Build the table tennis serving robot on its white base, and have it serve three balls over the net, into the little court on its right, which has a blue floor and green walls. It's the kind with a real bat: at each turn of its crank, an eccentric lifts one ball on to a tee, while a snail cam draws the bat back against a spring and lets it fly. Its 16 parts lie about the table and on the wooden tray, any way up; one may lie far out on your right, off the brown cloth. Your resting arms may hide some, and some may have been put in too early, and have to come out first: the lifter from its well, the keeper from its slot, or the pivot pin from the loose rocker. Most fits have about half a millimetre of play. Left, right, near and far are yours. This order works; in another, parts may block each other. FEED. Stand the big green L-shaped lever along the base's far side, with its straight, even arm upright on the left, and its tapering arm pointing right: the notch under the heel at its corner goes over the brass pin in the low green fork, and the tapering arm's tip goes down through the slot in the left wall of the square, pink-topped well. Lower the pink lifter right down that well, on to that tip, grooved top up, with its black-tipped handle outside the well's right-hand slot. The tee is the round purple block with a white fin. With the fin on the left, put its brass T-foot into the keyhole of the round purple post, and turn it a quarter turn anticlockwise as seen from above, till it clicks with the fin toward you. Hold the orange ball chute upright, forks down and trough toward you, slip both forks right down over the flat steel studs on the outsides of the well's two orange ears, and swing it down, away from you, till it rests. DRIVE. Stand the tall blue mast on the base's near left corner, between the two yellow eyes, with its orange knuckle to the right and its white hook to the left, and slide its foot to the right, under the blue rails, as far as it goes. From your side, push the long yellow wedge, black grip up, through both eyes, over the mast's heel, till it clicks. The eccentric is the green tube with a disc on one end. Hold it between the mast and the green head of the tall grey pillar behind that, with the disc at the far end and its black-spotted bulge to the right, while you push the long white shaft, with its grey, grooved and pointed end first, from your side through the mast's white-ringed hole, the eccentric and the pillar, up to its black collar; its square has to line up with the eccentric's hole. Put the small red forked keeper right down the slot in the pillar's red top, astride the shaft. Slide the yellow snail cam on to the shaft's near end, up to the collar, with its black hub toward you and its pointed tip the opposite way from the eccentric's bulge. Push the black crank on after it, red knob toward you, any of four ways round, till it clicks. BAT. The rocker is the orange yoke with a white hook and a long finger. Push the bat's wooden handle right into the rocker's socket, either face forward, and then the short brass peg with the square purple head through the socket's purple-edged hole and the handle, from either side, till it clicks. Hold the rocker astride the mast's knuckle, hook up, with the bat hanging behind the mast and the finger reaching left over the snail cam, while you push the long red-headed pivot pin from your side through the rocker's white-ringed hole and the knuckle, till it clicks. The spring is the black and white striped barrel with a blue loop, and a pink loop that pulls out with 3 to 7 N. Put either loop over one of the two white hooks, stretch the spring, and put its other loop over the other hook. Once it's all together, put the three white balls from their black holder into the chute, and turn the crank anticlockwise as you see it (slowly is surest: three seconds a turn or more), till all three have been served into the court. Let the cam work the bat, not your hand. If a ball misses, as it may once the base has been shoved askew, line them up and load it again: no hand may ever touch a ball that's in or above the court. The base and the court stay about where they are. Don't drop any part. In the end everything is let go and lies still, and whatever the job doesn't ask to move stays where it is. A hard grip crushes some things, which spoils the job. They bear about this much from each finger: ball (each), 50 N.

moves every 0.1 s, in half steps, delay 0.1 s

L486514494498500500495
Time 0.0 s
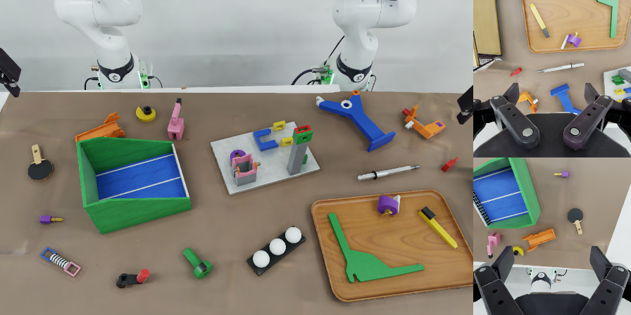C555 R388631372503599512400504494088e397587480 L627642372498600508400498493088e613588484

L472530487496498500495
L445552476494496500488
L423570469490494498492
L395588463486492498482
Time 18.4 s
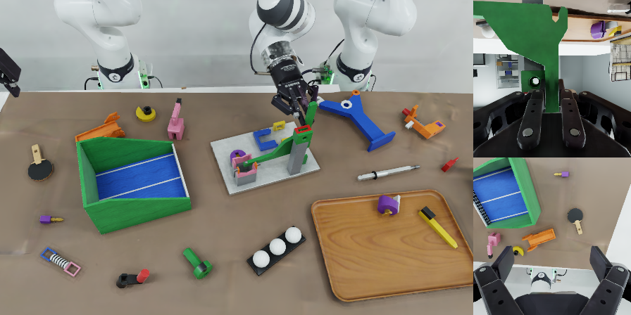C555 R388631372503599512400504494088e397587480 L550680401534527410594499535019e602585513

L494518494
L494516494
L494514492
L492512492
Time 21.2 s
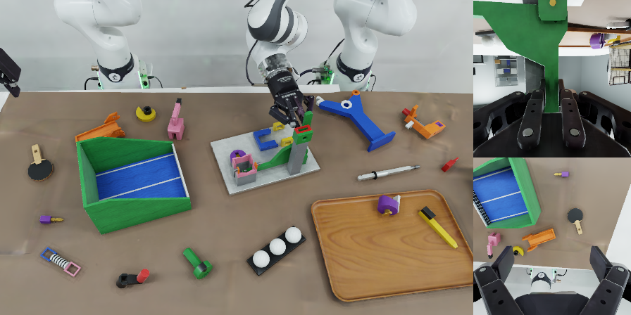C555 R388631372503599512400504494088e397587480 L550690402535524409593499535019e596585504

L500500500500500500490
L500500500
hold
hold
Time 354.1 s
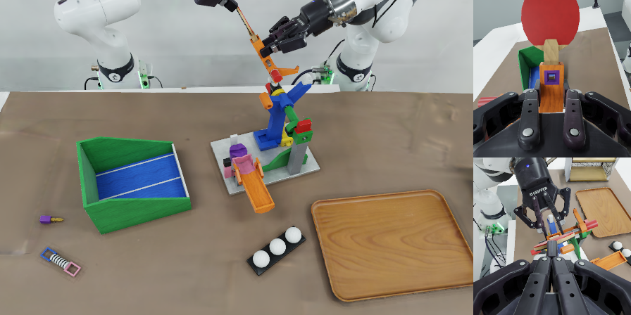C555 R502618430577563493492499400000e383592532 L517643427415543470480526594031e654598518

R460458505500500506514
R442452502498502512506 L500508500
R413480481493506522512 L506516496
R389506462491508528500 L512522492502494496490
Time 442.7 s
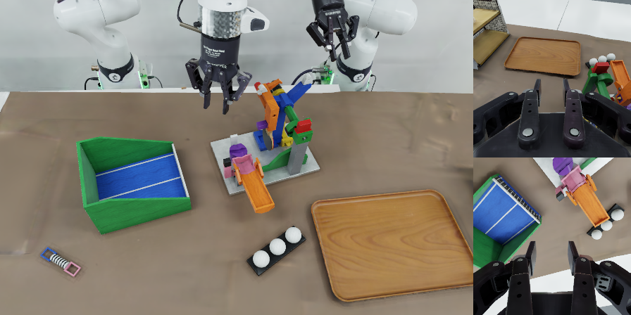C555 R489651383492597477591497459041e413586487 L572650430524558422404500471031e634621572

R349538397500578506500 L651476485564502516500
R351546393500576508500 L645474485564502516500
R356550389500576508500 L631476482562502514500
R358552387500574508500 L615480480560502512500
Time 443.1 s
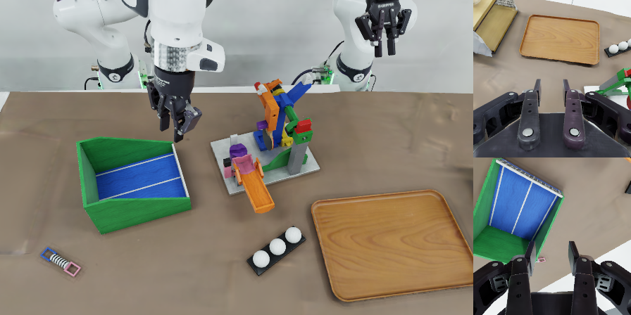C555 R463657367484597483566498425042e411587480 L599643427516580442404499472031e640621569

R360556385500574508500 L589488479558500510500
R360560385500574508500 L571494478554500508500
R362566387500574508500 L539502483542500503500
R364570389500574508500 L514510488532500501500
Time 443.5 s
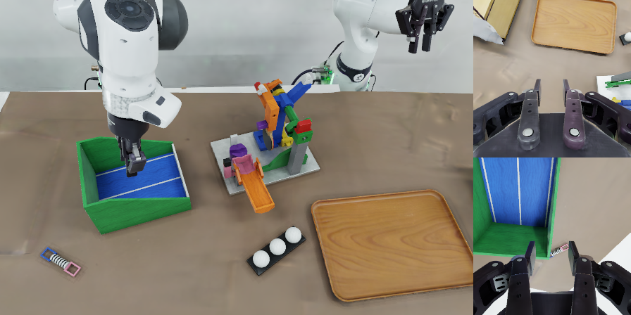C555 R441667352479597490535498406042e411591469 L613639424511590458404498472031e640614563

R365576392502574508500 L498514498522502499500
R367582394502574508500 L492516504518502499500
R373592398502576506500 L492516508516502501500
R379602402502576504500 L494516510516502501500
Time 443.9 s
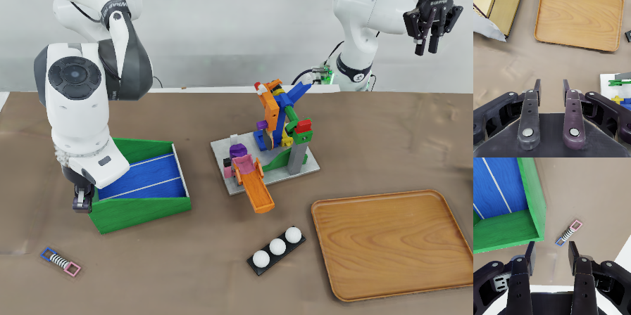C555 R420679337475597498500498400042e410600455 L613639423511592462404500472031e639610559

R395610415504572502500 L494514506512502498500
R408616425504570500500 L496508500508500498500
R432614446504562500500 L498506498
R451610462502556500500
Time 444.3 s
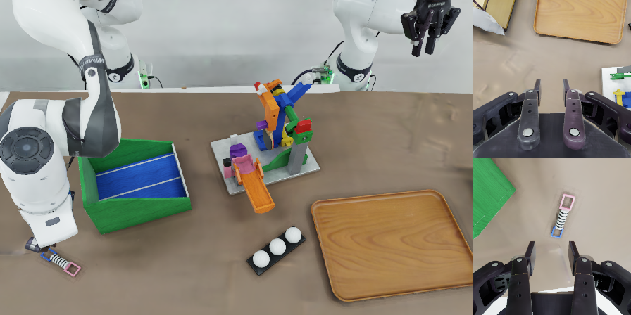C555 R405694328475597506471498404042e409610443 L613641424511594467404501472031e639608558

R471592481502538500500
R484576491502524500500
R494546494500516498500
R498524492498512498500e486514488
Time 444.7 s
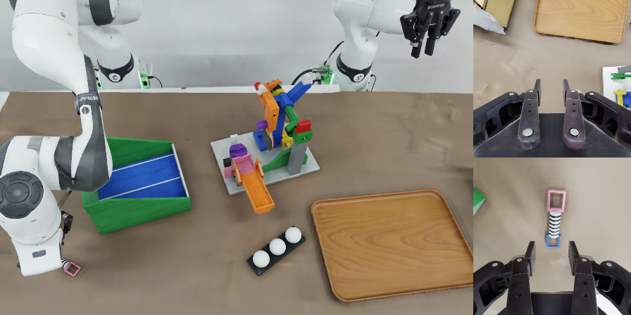C555 R399709326475596512456500410042e408618435 L613641423511594468404502472031e638607557

R500510494498510498500
R498506494498508498500
R496504494498508500500
R496504494498508500500
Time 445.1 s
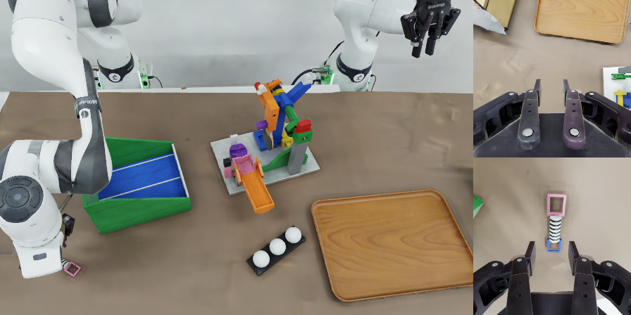C555 R399710326477596512454500411042e407619435 L613641423512594468404502472031e638607557

R496502494
R496502494
R494502496
R496504496
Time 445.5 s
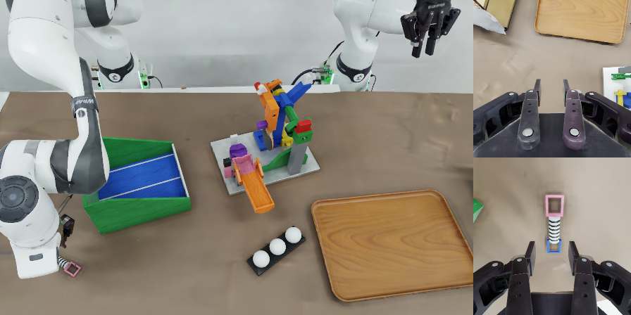C555 R399710325478597512452500412042e406619434 L613641423512594468404502472031e638607558

R498504498
hold
hold
hold
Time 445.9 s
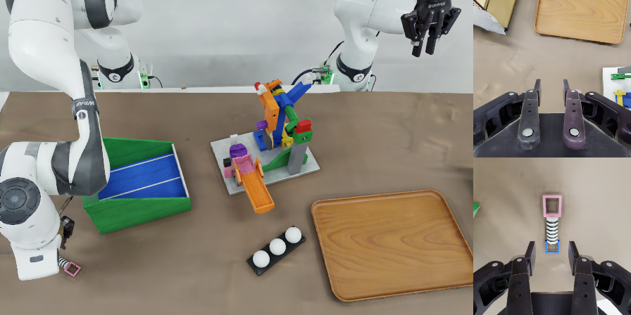C555 R399711325477597512452499412042e406620434 L613641424511594467404502472031e638608558

hold
R500498504
R500498504
R500498504
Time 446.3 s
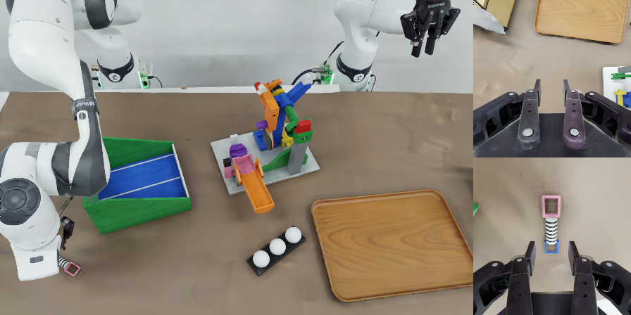C555 R399711324477597512452499412042e406620434 L613641424511594467404502472031e638608558

R500498504
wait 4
R496512502
R492526504
R488542508
R484556509
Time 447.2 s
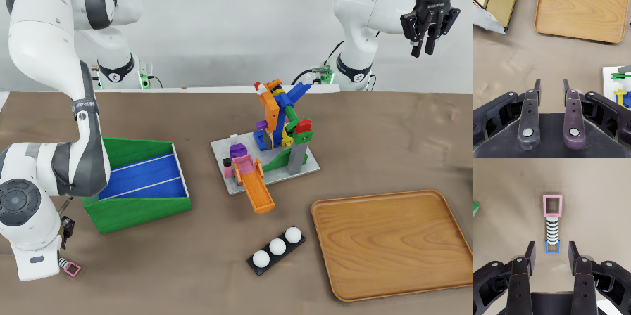C555 R399712325477596513452500412042e406621434 L613641424511594467404502472031e638608558

R482558507
R482556505
R486544504
R488534502
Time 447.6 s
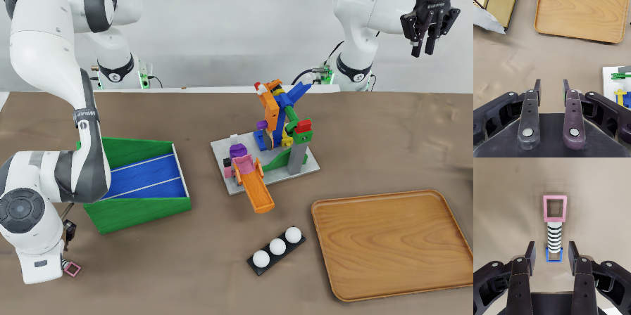C555 R397719326477596514452501412042e406622433 L613641424511594467404502472031e638608558

R492522500
R494514500
R494510498
R494510498
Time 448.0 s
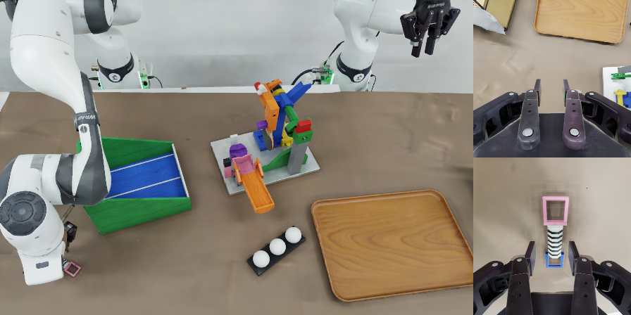C555 R397721327477596514452501412042e406622433 L613641424511594467404502472031e638608558

R494510498
R494510498
R494508500
R496504502
R498500502500500500460
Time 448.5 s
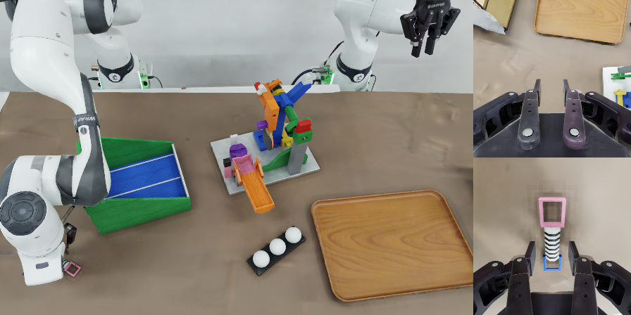C555 R396723326477596512452499412042e406622433 L613641424511594467404502472031e638608558

R500496502500500500460
R502494502500500500460
R502494502500500500475
R502494502500500500484
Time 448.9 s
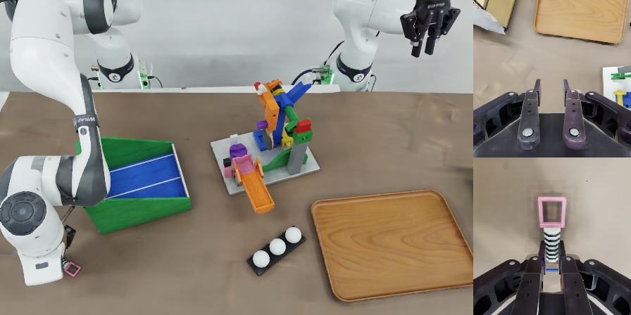C555 R396723326477596512452499412016e406622433 L613641424511594467404502472031e638608558

R502494502500500500484
R502496502500500500484
R502496504
R502498504
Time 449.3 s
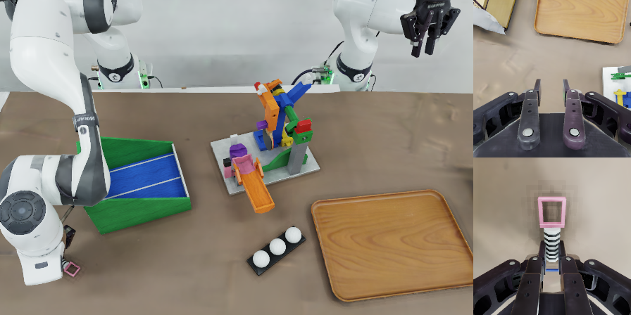C555 R396722326477597512452499412016e405622433 L613641424511594467404502472031e638608558

R502500504
hold
hold
hold
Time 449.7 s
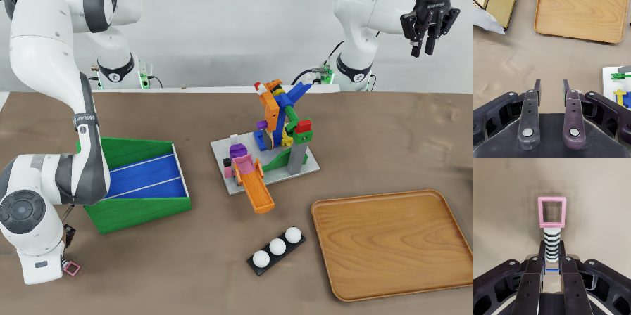C555 R396722327477596512452499412016e405621433 L613641424511594467404502472031e638608558

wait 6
R498480500
R498458500
R498424502
R500398504
R516372515502518500490
R531356523502532500490
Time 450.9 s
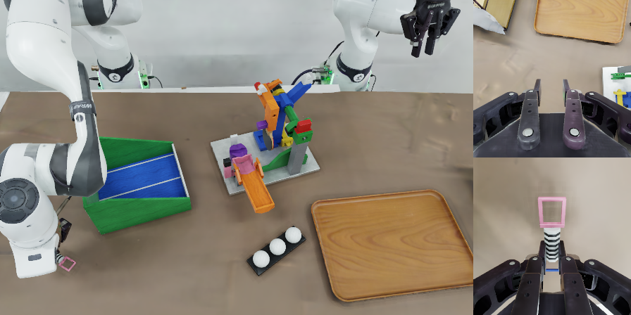C555 R396710327476596512450498413016e406617436 L613641424511594467404502472031e638608558

R563358540502548498490
R590364553502554496490
R614382566502558494490
R626392574502558492490
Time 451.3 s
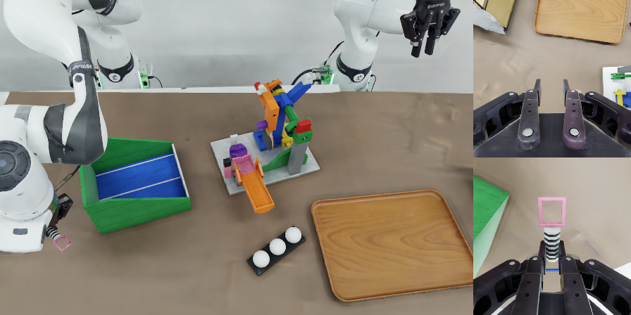C555 R405687335477596517429496429016e408610442 L613641424511594467404502472031e638608558

R631404580502558492490
R633408582500558490490
R635414586500558490490
R635420592502558490490
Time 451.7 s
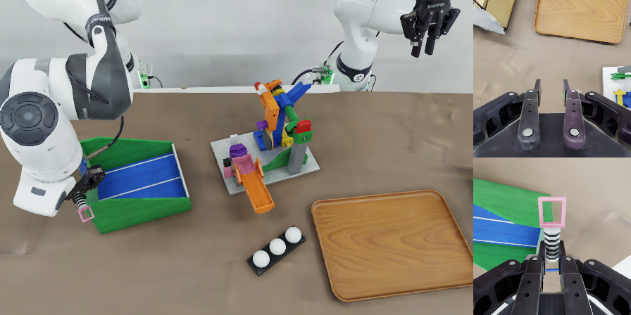C555 R425672347484596521411495454016e412604449 L613641424511594467404502472031e638608558

R637426599502556490490
R639430601504556490490
R643434603504556490490
R645436603504556490490
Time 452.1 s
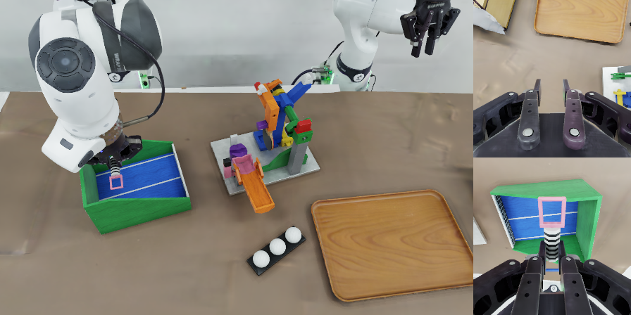C555 R445660361491597524402495483016e415599457 L613641424511594467404502472031e638608558

R645438605502556490490
R645440605502556490490
R647444607504556490490
R647446607504558490490
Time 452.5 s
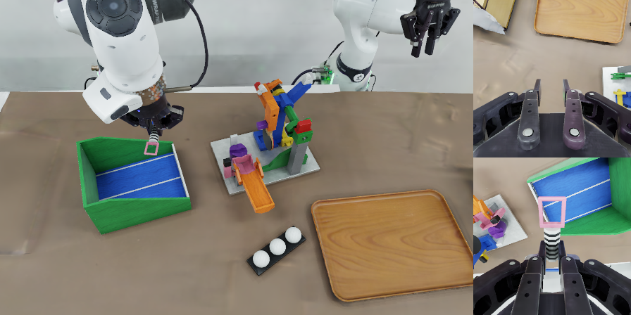C555 R466651376498597524401495513016e417594466 L613641424511594467404502472031e638608558

R649452605504558488490
R649456601502558488490
R651460599502560488490
R653464599502560488490
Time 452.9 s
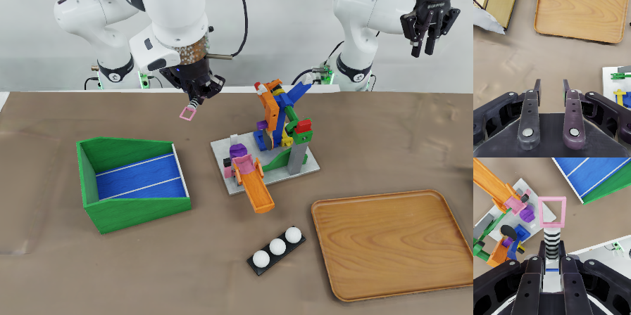C555 R488644391506597522410496543016e418591474 L613641424511594467404502472031e638608558

R655470601502562488490
R655476601502564488490
R653490601502568488490
R651500599502570488490
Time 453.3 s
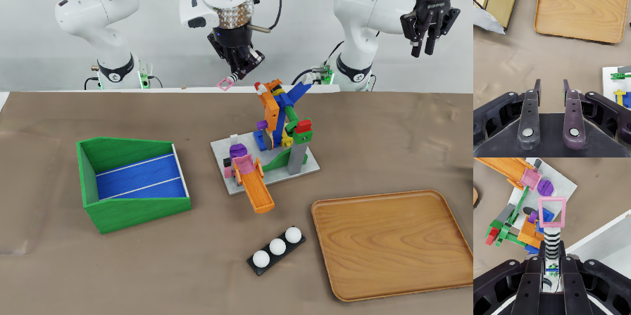C555 R510641407514598516429498571016e418589481 L613641424511594467404502472031e638608558

R633524588504568488490
R616544578504566490490
R578566549504554490490
R547580526504544492490
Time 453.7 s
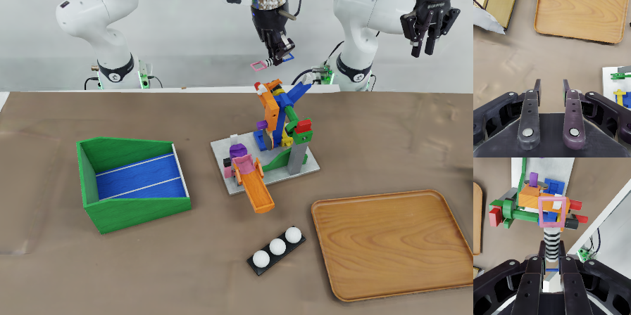C555 R528645419520597511454500589016e419588485 L613641424511594467404502472031e638608558

R518574505502526494490
R504564496500514494490
R500534494500506494490
R502510494500504494490
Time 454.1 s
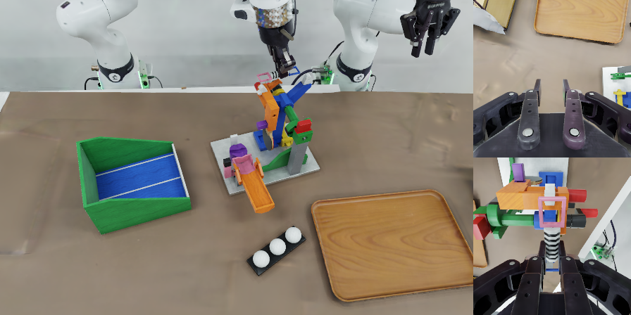C555 R532659422522597509467499594016e419588486 L613641424511594467404502472031e638608558

R504492496500502494490
R506484494500502494490
R508484494500502494490
R508488494500502494490
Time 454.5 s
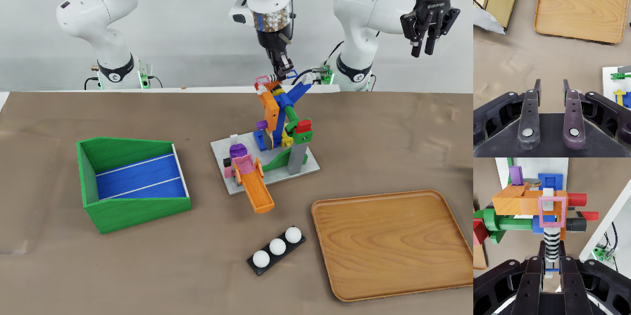C555 R531659422523597508467500595016e419587487 L613641424511594467404502472031e638608558

R508490494
R506494496
R504496498
R504498500
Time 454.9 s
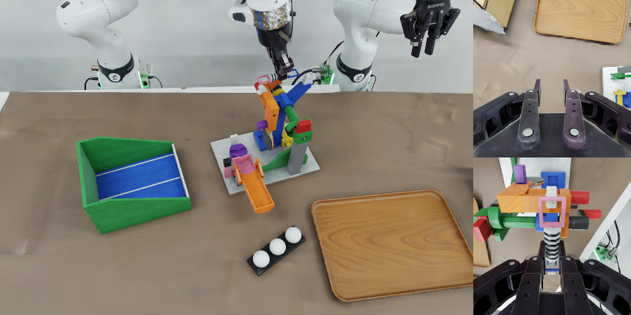C555 R532658421524597507468501595016e418587487 L613641424511594467404502472031e638608558

R504498502
R504498502
hold
hold
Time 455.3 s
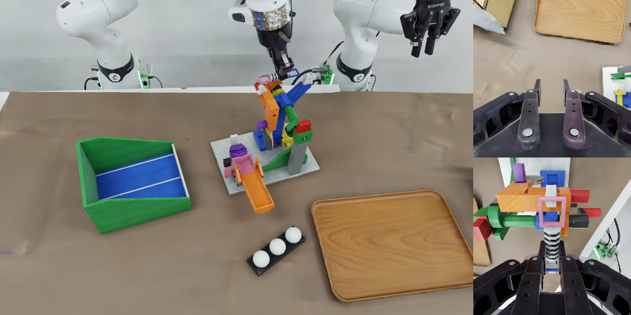C555 R532658421525597508469500595016e418587487 L613641424511594467404502472031e638608558

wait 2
R498506498
R496510496
R492514496502498502490
R494520496
R494524498
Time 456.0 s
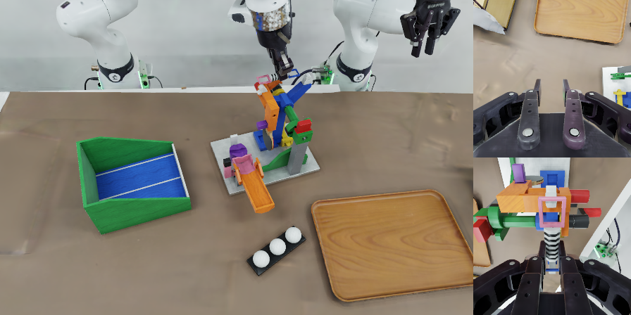C555 R531659421525597508469500595016e418587487 L613641424511594467404502472031e638608558

R496520500
R500516498
R500512498
R502512496
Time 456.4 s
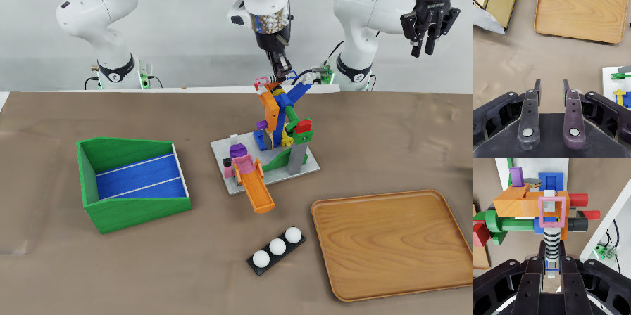C555 R531660421524597509469499595016e418587487 L613641424511594467404502472031e638608558

R502512496
R502512496
R502510496
R502508496
R502504498
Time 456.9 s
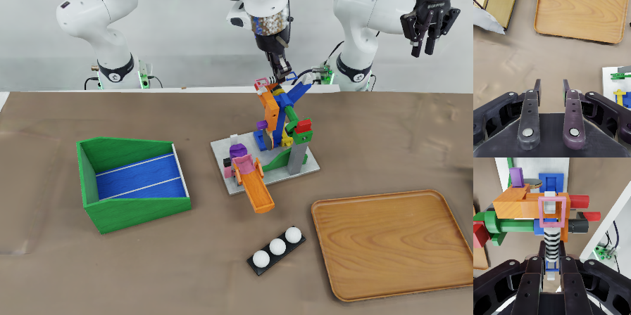C555 R531661421524597509468499595016e418587487 L613641424511594467404502472031e638608558

R504502498
hold
hold
hold
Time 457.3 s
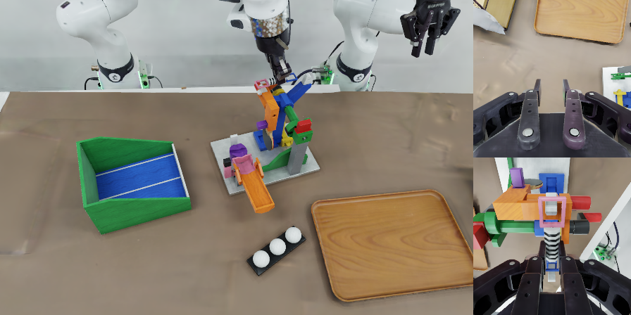C555 R531661421524597509468499595016e419587486 L613641424511594467404502472031e638608558

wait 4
R504500500
R504504500500502498490
R504508500
R502510500
R498512502
R496514502
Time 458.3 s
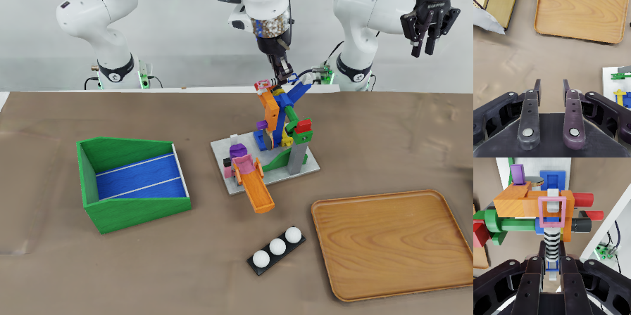C555 R532662421525596509468499595016e419588486 L613641424511594467404502472031e638608558

R496514504
R494518504
R494522504
R492524504
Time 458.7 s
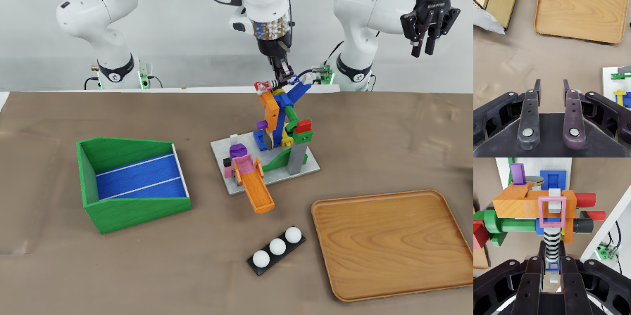C555 R532663420525596509468499595016e420588486 L613641424511594467404502472031e638608558

R492522504
R492516506
R492512506
R492508506
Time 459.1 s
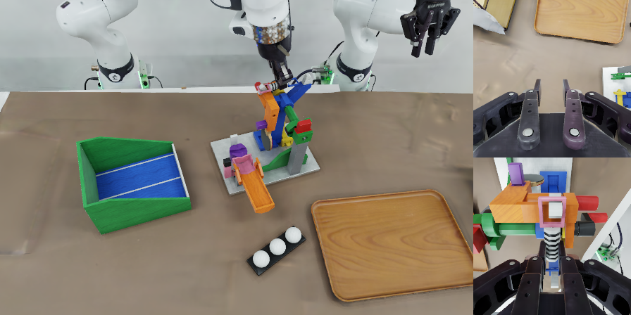C555 R532665420525596509469499595016e420588486 L613641424511594467404502472031e638608558

R492506506
R492506506
R492506506
R492506504
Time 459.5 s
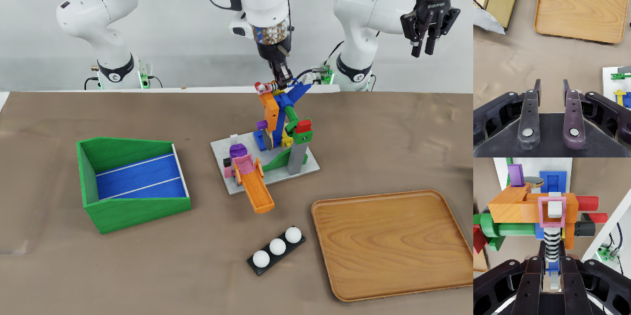C555 R533666421525596509469499595016e420588486 L613641424511594467404502472031e638608558

R492504504
R490502504
R488502504
R488502504
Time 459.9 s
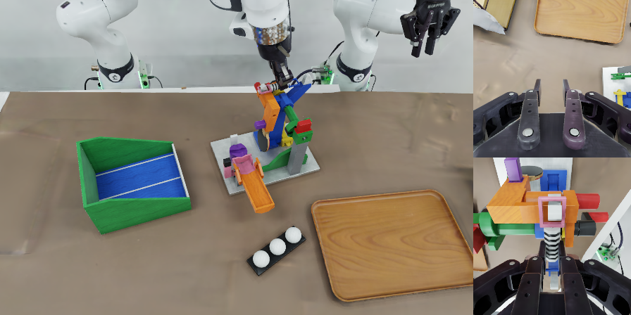C555 R533666421525596509469499595016e420588486 L613641424511594467404502472031e638608558

R490502504
R492502502
R500500500
R500500500
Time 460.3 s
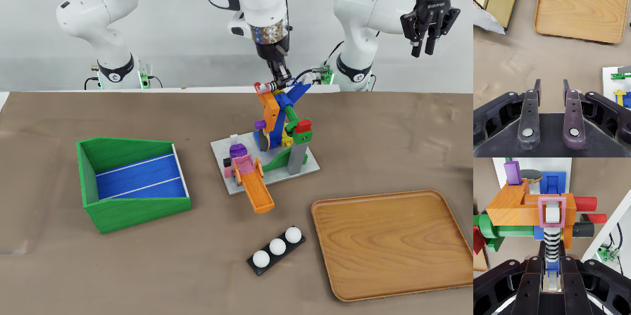C555 R532666421525596509469500595016e419588486 L613641424511594467404502472031e638608558

hold
hold
R506496502502500490490
R510490502507500480490
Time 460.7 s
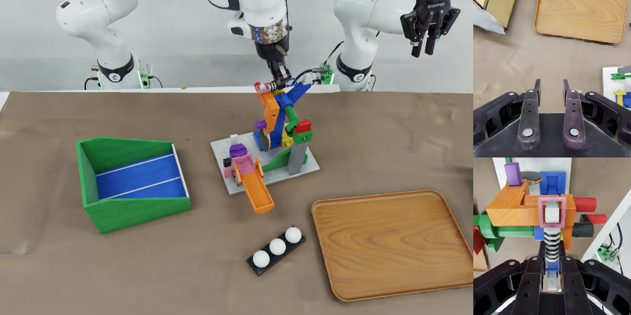C555 R532666421526596509469499595016e418587487 L613641424511594467404502472031e638608558

R512486504509500472490
R510480502509500470490
R516478505509500468490
R524476509507500468490
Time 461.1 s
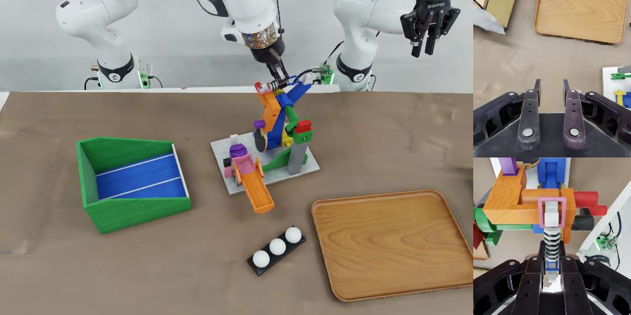C555 R533664421539591515468498595016e416587488 L613641424511594467404502472031e638608558

R532480511507500472490
R536484513505500476490
R538490513502500488490
R540494513500500498490
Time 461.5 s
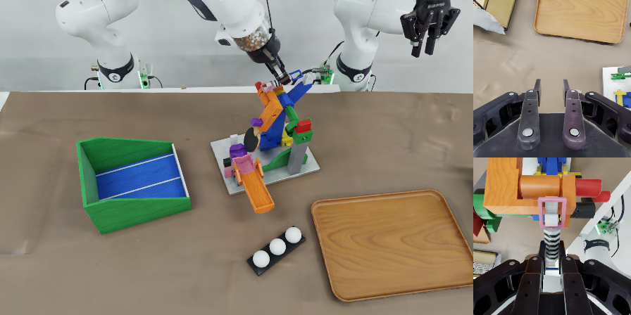C555 R535662422550585517469499595016e414586490 L613641424511594467404502472031e638608558

R538492513
R542492511498500502490
R542492507498500504490
R542492505498502506490
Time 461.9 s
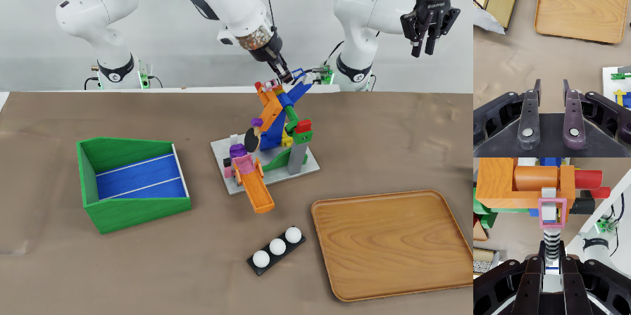C555 R536662424550585517467500595016e414586490 L613641424511594467404502472031e638608558

R544494505498502510490
R548494506498502512490
R550492506500502510490
R546492506500502508490
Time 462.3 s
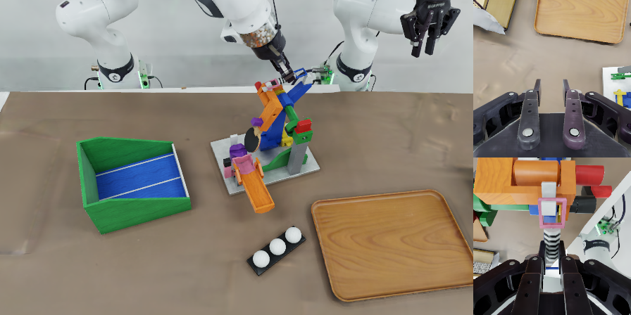C555 R538662424547587515468501595016e415586490 L613641424511594467404502472031e638608558

R542492505502502506490
R538492505502500506490
R536492505
R536492505
